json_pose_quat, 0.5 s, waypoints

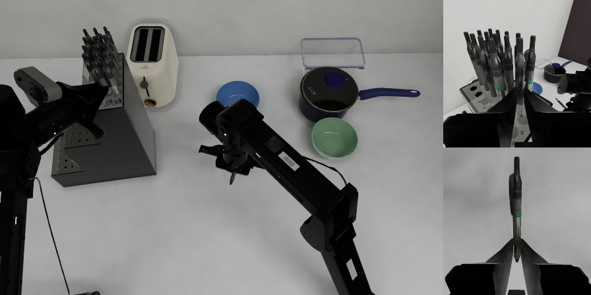R 334 -23 94, -1 0 -100, -30 -95 0, 10. L 394 233 365, 75 -62 -22, -63 -77 1, 9. Camera 0 0 902, 44 1 -90, 0 -100 -1
{"right": {"position": [0.334, -0.023, 0.094], "rotation": [0.000, 0.989, -0.150, -0.007], "gripper": 0.010}, "left": {"position": [0.394, 0.233, 0.365], "rotation": [0.213, 0.737, -0.261, 0.586], "gripper": 0.009}}

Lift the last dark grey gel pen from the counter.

{"right": {"position": [0.328, -0.024, 0.135], "rotation": [-0.061, 0.997, -0.043, 0.032], "gripper": 0.000}, "left": {"position": [0.393, 0.234, 0.366], "rotation": [0.211, 0.738, -0.257, 0.587], "gripper": 0.024}}
